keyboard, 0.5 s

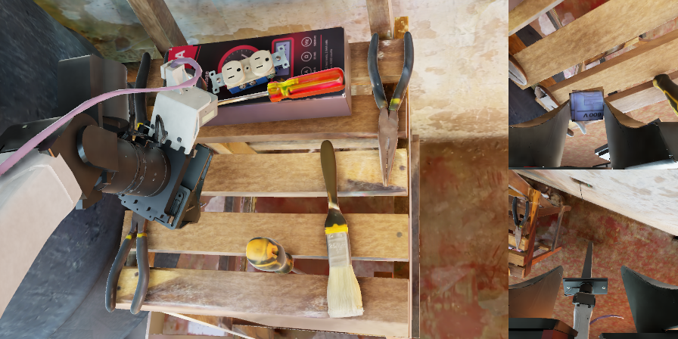R 278 370 351, -12 90 43, 97 1 26, 87. L -287 622 169, 15 97 17, 87 -4 -50, 45. Camera 685, -28 91 30, 96 29 0

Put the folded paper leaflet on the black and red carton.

L> d42 r19 w42 q7 x4
